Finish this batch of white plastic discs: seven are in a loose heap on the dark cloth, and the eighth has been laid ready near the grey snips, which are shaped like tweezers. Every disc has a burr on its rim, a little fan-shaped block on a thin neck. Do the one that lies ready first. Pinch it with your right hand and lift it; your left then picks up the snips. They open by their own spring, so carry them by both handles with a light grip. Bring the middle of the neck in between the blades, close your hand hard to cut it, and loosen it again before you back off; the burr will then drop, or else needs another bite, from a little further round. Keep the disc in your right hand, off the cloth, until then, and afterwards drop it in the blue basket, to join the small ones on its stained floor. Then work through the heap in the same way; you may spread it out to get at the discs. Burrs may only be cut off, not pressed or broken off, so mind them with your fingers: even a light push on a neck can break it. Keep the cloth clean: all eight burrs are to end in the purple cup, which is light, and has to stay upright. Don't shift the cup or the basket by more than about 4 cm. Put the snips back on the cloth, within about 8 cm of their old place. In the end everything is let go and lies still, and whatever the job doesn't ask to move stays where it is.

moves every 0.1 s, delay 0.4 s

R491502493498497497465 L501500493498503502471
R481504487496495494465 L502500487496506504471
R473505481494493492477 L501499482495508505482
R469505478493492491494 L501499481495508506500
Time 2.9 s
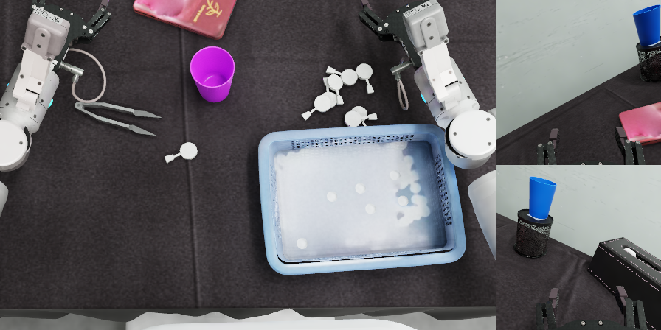C575 R558688368467514594587467535073e600660230 L446689366527512596590533471073e408659228

R475503481495493492500 L500499485496506505500
R475502481495493493500 L501499484496507505500
R472503479494492491500 L502499482495508506500
R472501480495492492500 L501499483495507505500
R472499481495492492500 L501499483495508505500
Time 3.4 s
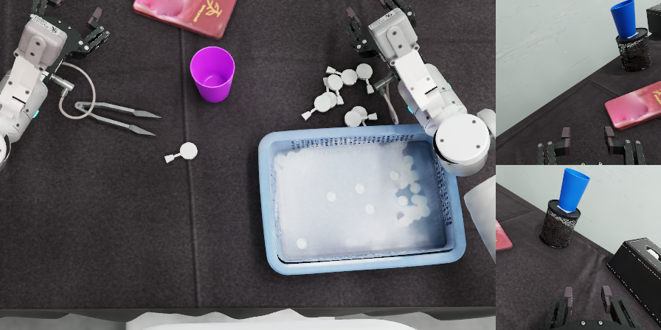C575 R546690360461527588578460547038e604658229 L447689359537522590583536457045e401654225

R471499480494492491500 L501500483494509506500
R472497481495492492500 L500499485495508506500
R472497481495492492500 L501498486495508506500
R471499480494492491500 L501499485494508506500
R472497482495493492500 L501498487495508506500
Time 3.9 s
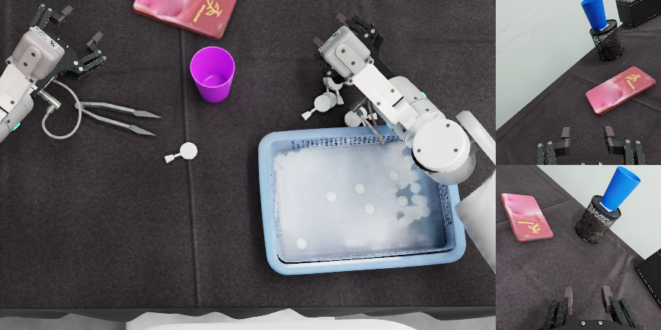C575 R533692349455543578564455562038e606656230 L449689350547535581572538442045e394647223

R471496482495492493500 L501499488496508506500
R469497480495491492500 L501499488495509506500
R471497482496493492500 L501499490495508505500
R470497482495493492500 L500498492495508505500
R469497480494491492500 L501499490495509506500
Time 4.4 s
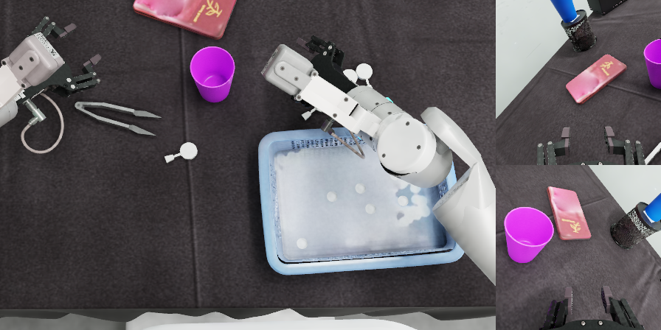C575 R520692338453558567548454574038e605654236 L450689342554547570558539429045e389640224

R471496483495492493500 L499499493496507506500
R472498483495492491500 L500499493495508506500
R470500481494491490500 L501499492494510507500
R476499486496492493500 L499498496496507506500
R479503488495492492500 L499498496495507506500
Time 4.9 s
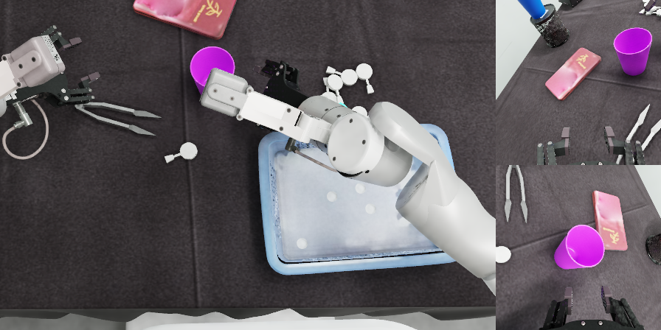C575 R507692328456572554531456584038e601653247 L450689337559559556543536417045e387635227

R478510486493490488500 L499500493493510507500
R478511488493489487500 L500498495493512508500
R484512492493489487500 L501498496493512508500
R492507498496494492500 L502497500496506504500
R494505499496494492500 L501498499496506504500
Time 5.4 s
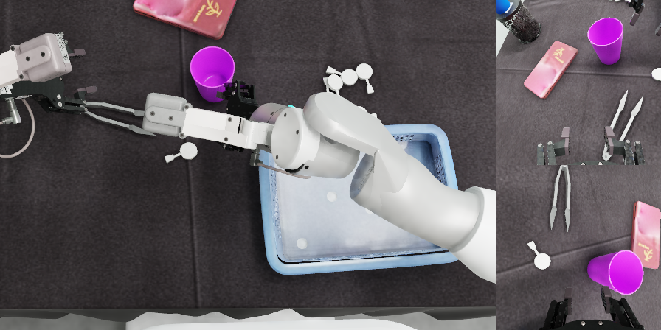C575 R495696318462585537509464593038e593648261 L451690332559572537524529407045e387633232

R493509494493491490500 L500500494493510507500
R494504499496493493500 L502498499496507504500
R496504501496494492500 L502497500497507504500e502489517
R496506497494492490500 L500500496494509506500e503486521
R495503499496493492500 L499498499496507505500
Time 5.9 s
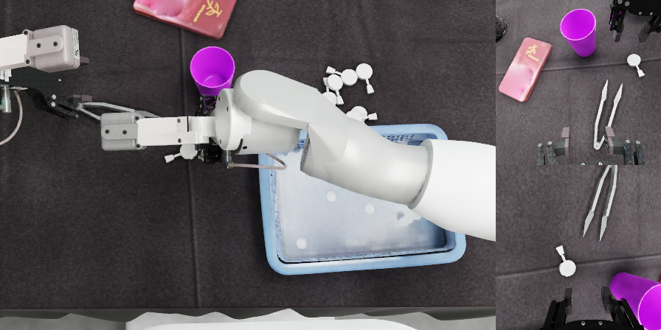C575 R489701313474594521489475596038e582639275 L450690328555582518504518402045e389633241

R496503500496494492500 L500498500496507505500
R497504498494492491500 L500500497495509506500
R497503500495493492500 L502498499496507504500e504484518
R498503501496493492500 L501499499495508505500e502472522
R497504499494492490500 L497499498495509508500
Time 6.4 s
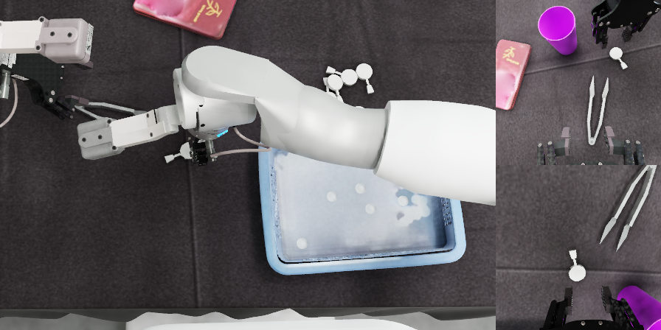C575 R487704311486599510475487596038e572630283 L450690327549587503490510401045e391628250

R498502500497495494500e479481507 L497498500497506506500
R499499503e492488504 L499498502
R502499504
hold
hold
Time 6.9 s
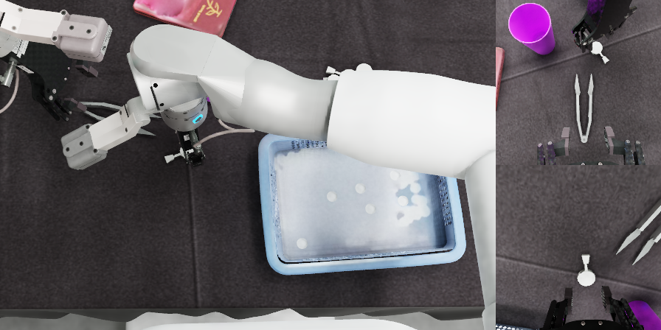C575 R485706310499600499462501593038e562623287 L451690325541591490476500403045e393621259

hold
R501506500
R502511500
R502512498499499499500
R502508498e497496501
R500507499e497495501
R501506502
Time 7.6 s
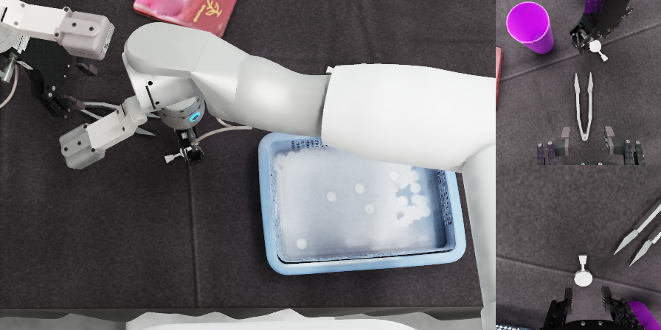C575 R486707311499600501462499592038e560621288 L451690326540591489476499403045e394619260

R501507500
R500508499
R500508498
R500505499
R500503499
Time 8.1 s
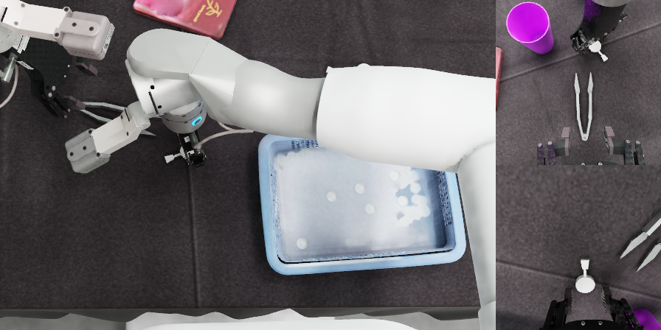C575 R487711311500600500461500592038e559621288 L451690326540591489476499403045e394619260

hold
hold
hold
R499501499500500500481
R500501499500500500481
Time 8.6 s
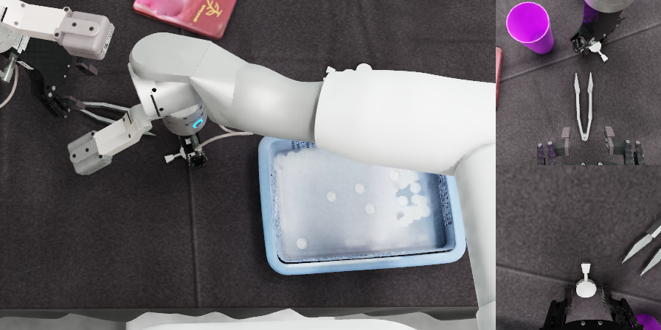C575 R487712311500600500461500592038e559622287 L451690326540591489476499403045e394619260

R500500499500500500489
R500500500500500500495
R500500500500501500495
R501500500500501500495
R500496500500500500505
R500491500
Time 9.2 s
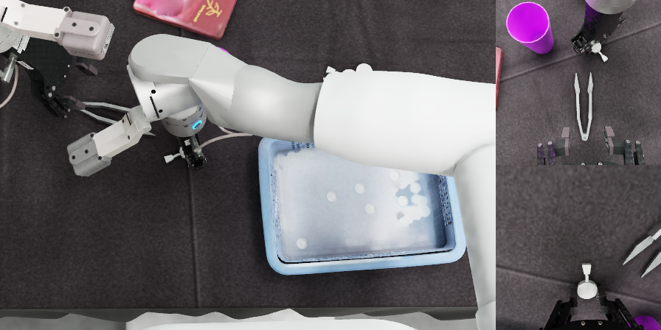C575 R486713310500600500461500592025e559622287 L451690326540591489476499403045e394619260

R502477503505499504500
R503466506511497507500 Le498487502
R504468506511497507500 Le497484502
R505468506511497507500 L496500501
R508466509512497508500
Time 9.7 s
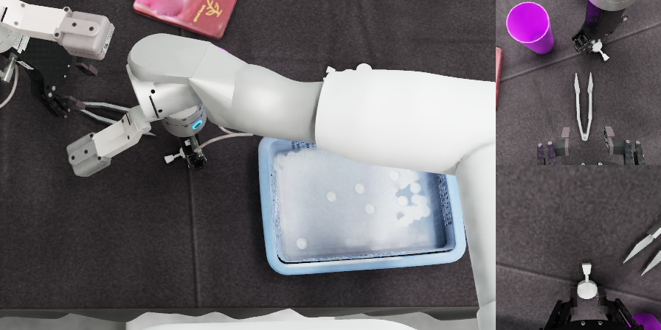C575 R487709310499600502461497592025e562621287 L451690326540591489476499403045e394618260

R508469509510497507500
R510470510511497507500 Le498485502
R511467513513497509500 Le498483503
R510473510510498507500 L497499501
R514476513512497508500e532493486
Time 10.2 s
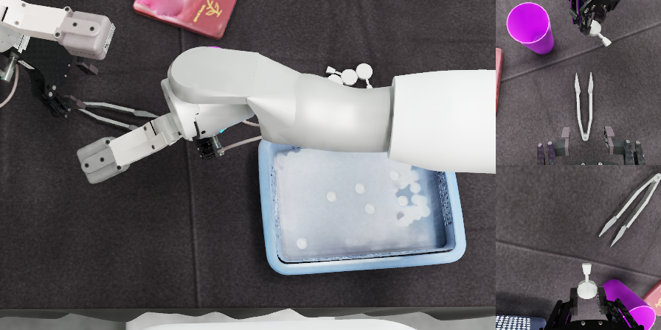C575 R490694314485597521457474587025e578616286 L451690326540591489476499403045e393615261

R517475517515495510500e540495479
R516485511509498505500
R516492511509498506500 L505510499e502490504
R517490516514496509500 L510519497e504493506
R523493516515497510500 L512526494
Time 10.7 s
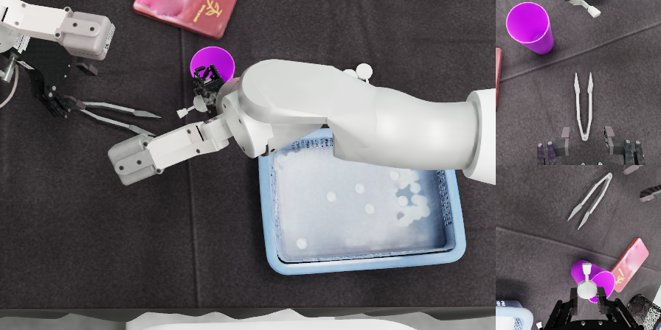C575 R496680321468585541458448574025e594614280 L451690326540591489475499403045e393612262

R519496512514497510500 L514526494
R513501505507499505500 L509518495
R511501504508498505500 L507515496500501500500
R508496507513496509500 L508516498
R511503504508498506500 L506513496e505498506
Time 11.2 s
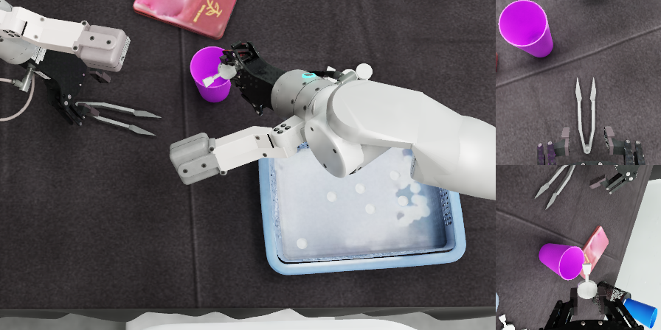C575 R503674329452567557464426556025e609616269 L456698325541591490476500403045e395611264

R509503503508498505500 L505511497e505497506
R506498505511497507500 L503510500
R508502504508498505500 L504508499
R507503503508499505500 L503508498
R506500503509498506500 L503508498
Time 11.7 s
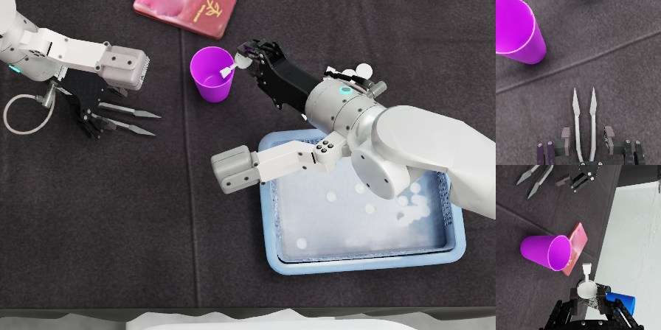C575 R506673332442549565471413540025e616619259 L459705323541591490475500403045e397614266

R506502502509497506500 L503508498
R505502503505499504500 L502505499
R505503503506499504500 L502505499
R504499503510497507500 L503507499
R504503502506498504500 L502506499
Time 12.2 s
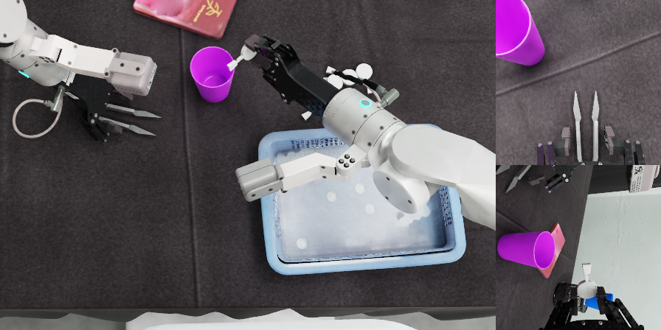C575 R509671334433529569481404522025e618622255 L461708323541591490475500403045e398614267

R502504501 L501503499
Le502495503
Le502495503
hold
hold
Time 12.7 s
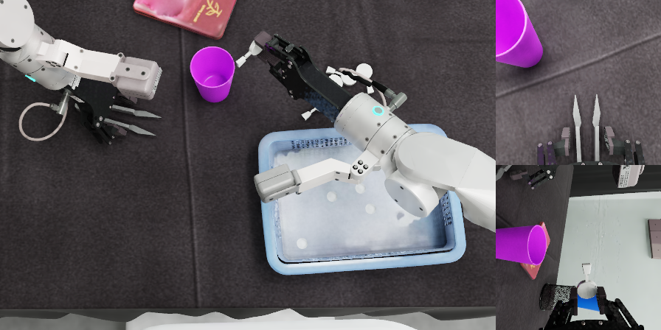C575 R510672336430518569487402513025e619624253 L461710323541591490475500403045e399615268

hold
hold
hold
hold
hold
L500500500500500500480
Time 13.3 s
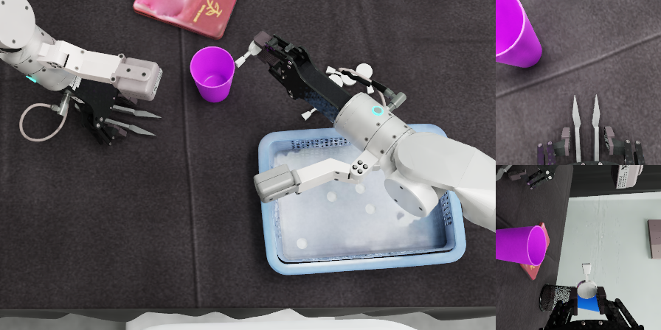C575 R510672335430518569487402513025e618624254 L462711323541591489475500403045e399614268

L500500500500500500480
L500500500500500500487
hold
hold
hold
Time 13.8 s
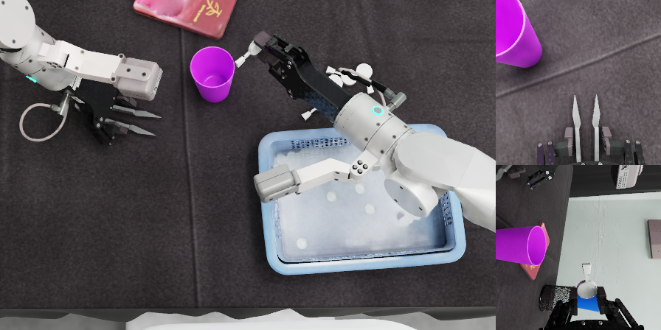C575 R510672335430518569487402513025e618624254 L462711323541591489475500403028e399614268

hold
L500497500
L500493500
L501480501502501498500
L503469503505501496500
L507465506509501493500
L511467508512502491500
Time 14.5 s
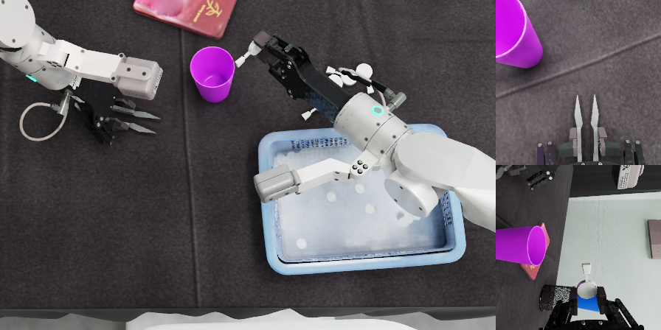C575 R510672335430518569487402513025e618624254 L462709323541591489475500403027e398613267

L515471511514503490500
L519474514515503489500
L523479515515504489500
L524483516515504489500
L523486514515503489500
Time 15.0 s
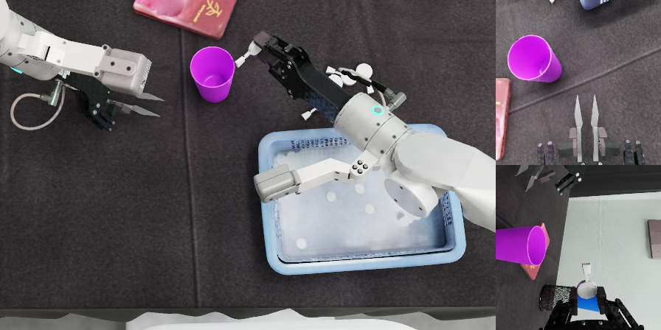C575 R510672335430518569487402513025e618624254 L467694327552586504473520406027e393610262

L521488513515503489500
L519490511515503489500
L517491510515503489500
L514492508514503489500
L511494507514503489500
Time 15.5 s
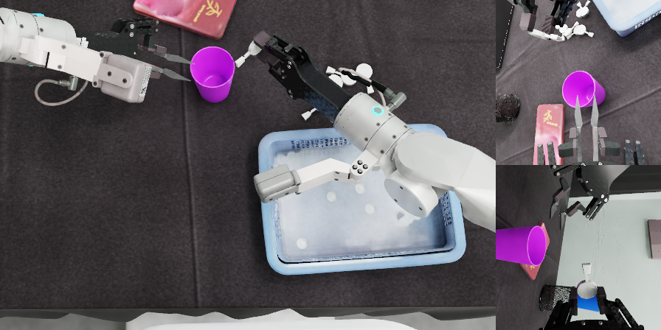C575 R510672335430518569487402513025e618624254 L479684336568569523474553419027e391611259

L510496506514503489500
L509497505514503489500
L508497505515503489500
L507498504515503489500
L503501502507502493500
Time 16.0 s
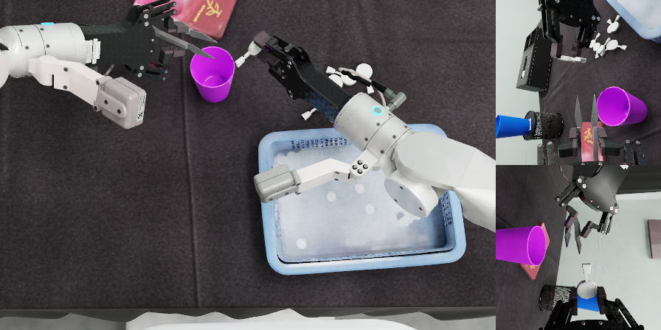C575 R510672335430518569487402513025e618624254 L486679341582545535483578440027e392616259

L503501502507502493500
L505496504513502491500
L503501501508501494500
L503501502508502494500e509518500
L504497503513503490500
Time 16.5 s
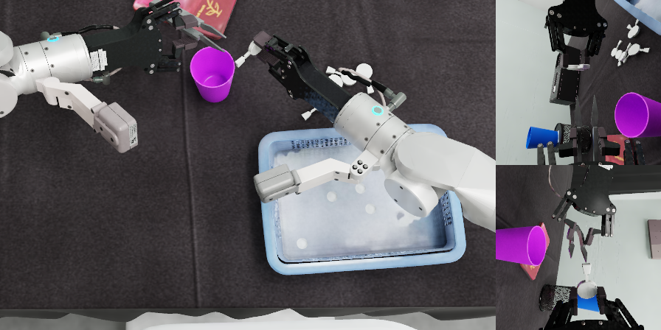C575 R510672335430518569487402513025e618624254 L489676343590521539495592461027e395623260

L504499504513502489500
L503501503511502491500
L502501502506501495500
L500502502
hold
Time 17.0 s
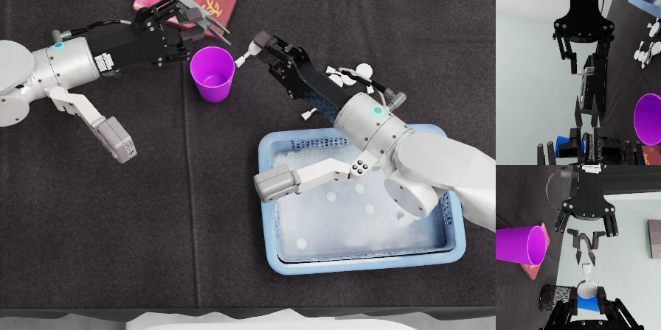C575 R510672335430518569487402513025e618624254 L492675344593499536508598482027e400631261

hold
hold
hold
hold
hold
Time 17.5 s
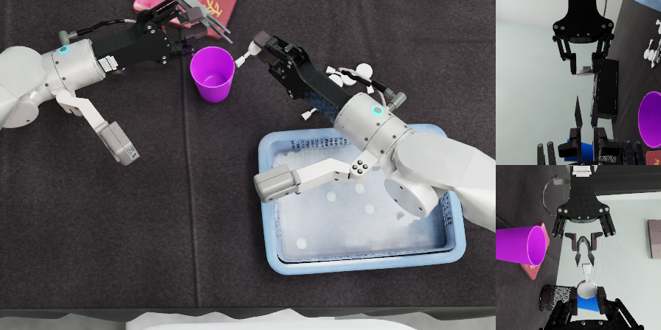C575 R510672335430518569487402513025e618624254 L492675345593493535512598487027e403634262

R495502501 L499500494
R491503502 L497500489
R488504507 L496501492
R488504511 L498501497
R489504511 L499501500
R492503509
R494502508
R495501507
R495501506
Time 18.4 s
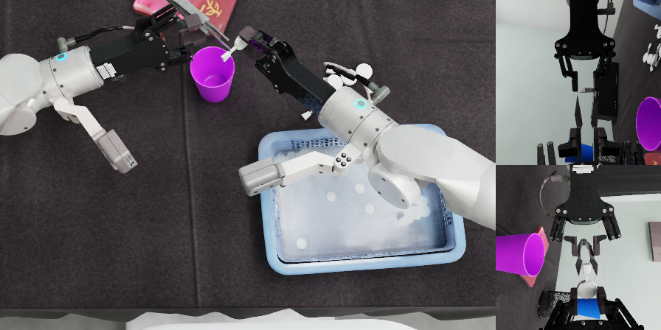C575 R505673339430518569487402512025e615627258 L491675342593492535513598488027e402634261

R495501506
R495501506
R497501505
R499501503
hold
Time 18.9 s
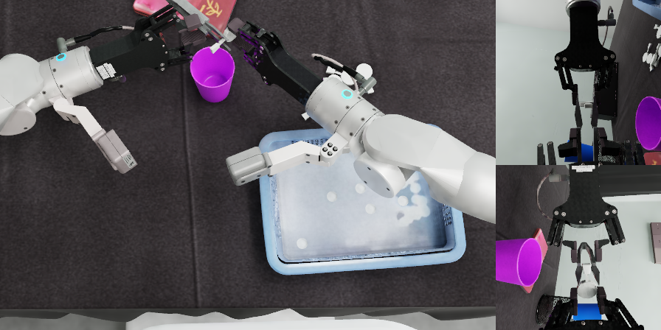C575 R501674342430518569487402512025e612628261 L491675342593493535513598487027e402634261

hold
hold
hold
L500500500500500500480
L500500500500500500480
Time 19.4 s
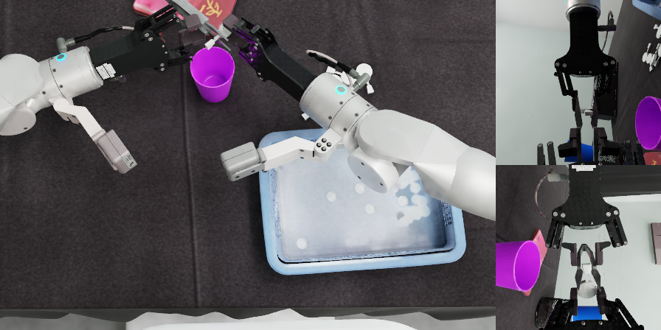C575 R500674343430518569487402512025e610629262 L491675342593493535513598487027e402634261

L500500500500500500488
L500500500500500500491
L500500500500500500491
L500500500500500500491
L500500500500500500514
L500500500500500500509
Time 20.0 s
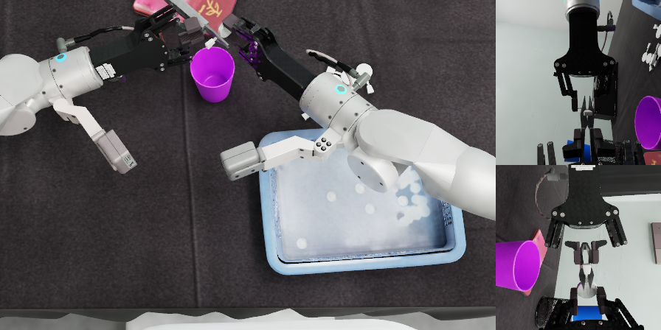C575 R500674343430518569487402512025e610629262 L491675342593493535512598487017e402634261

L500500500500500500505
hold
hold
hold
hold
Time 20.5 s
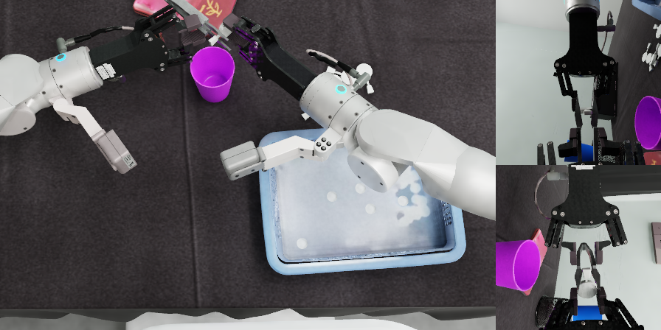C575 R500674343430518569487402512025e610629262 L491675342593493535512598487027e402634261

hold
hold
hold
hold
hold
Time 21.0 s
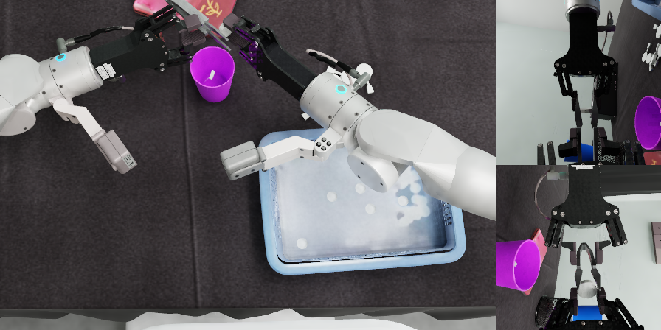C575 R500674343430518569487402512025e610629262 L491675342593493535512598487027e402634261

hold
R509497491
R519495481
R523501474495501496500
R522508471490502491500
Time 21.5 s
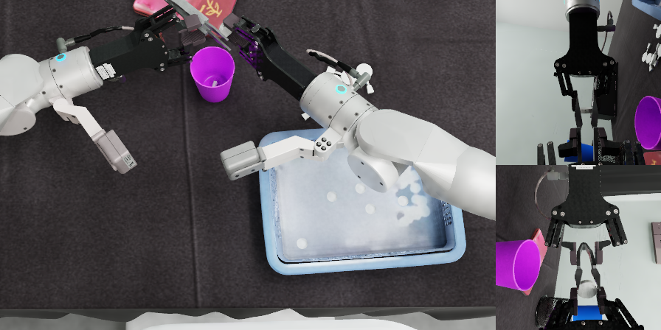C575 R501674343430518569487402512025e612628260 L491675342593493535512598487027e402634261

R515504479492502493500
R513506480492501493500
R516513475490502491500
R513510479492502493500
R512511478492501493500
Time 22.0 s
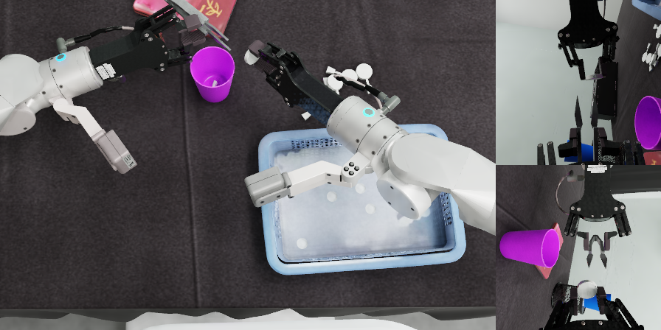C575 R510675332434530568479405522025e619622253 L491675342593493535512598487027e402634261

R515515475490502491500
R512513478492502492500
R511512478492501493500
R514516474489502491500
R513513479491502492500
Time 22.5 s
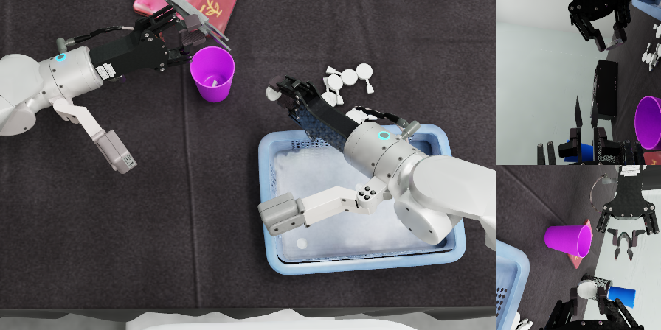C575 R519683321443552563465415539025e624617248 L491675342593493535512598487027e402634261

R510513480492501492500
R514519477489502490500
R509514482492501493500
R507515484492501493500e498505503
R511522480488502490500e495507508
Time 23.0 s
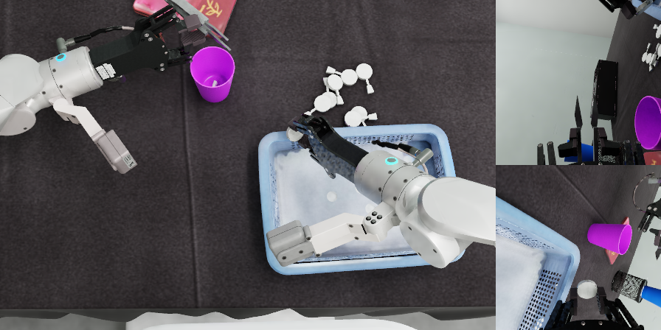C575 R526691310454570555454429553025e625615246 L491675342593493535512598487027e402634261

R505514486492501494500
R504513490494501494500
R509520485491502491500
R504513490493501494514
R499502497496500497509
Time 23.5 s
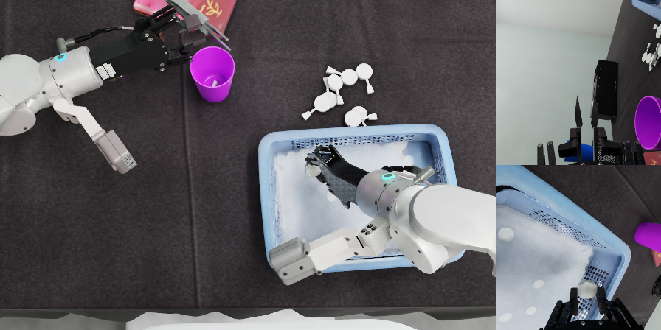C575 R532700301468584543446446565025e624616248 L491675342593493535512598487027e402634261

R499492502493501494505
R500486505490502491500
R498466518490502489500
R499452526489502488500
R496464525496501494500
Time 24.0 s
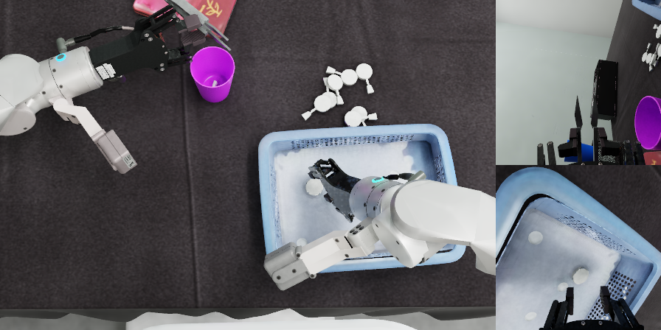C575 R535704295481593530442464573034e620616254 L491675342593493535512598487027e402634261

R496485514
hold
hold
hold
R500500511
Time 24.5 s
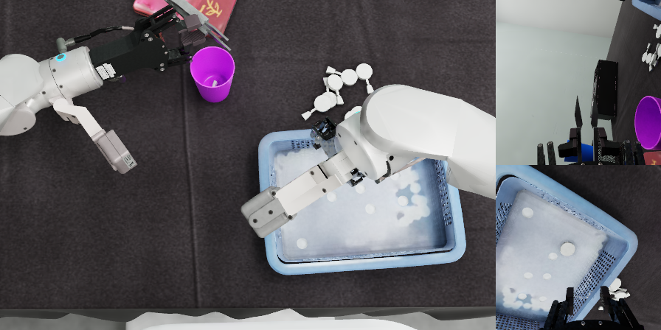C575 R535691303495598517441483579034e613610266 L491675342593493535512598487027e402634261

R502500522499500499500
R504499532499501498500
R503500536499500497500e485486517
R502500527e487484515
R503505526501500497500
R503511525500500497500
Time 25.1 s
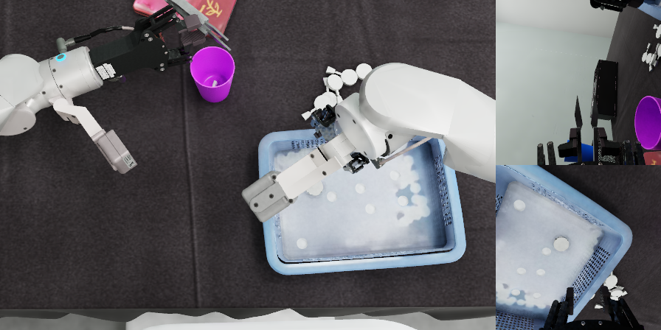C575 R536691310497599516440486579034e610609269 L491675342593493535512598487027e402634261

R503512523499501498500
R502514515e488495510
R501514509499500498500e489494509
R503511508
R501509506
